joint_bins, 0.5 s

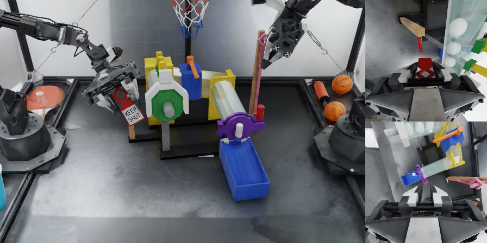R joints 2 -32 22 -7 74 15, 12 -182 297, 8 42 -91, 98 -20 -1, 21. L joints 7 -26 45 -23 44 -74, -16 155 171, -21 -50 -84, 14 -87 48, 46. Camera -830 7 729, 81 1 -59, 1 -100 0

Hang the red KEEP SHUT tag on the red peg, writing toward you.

128 128 128 128 128 128 68 129 143 133 118 111 143 0
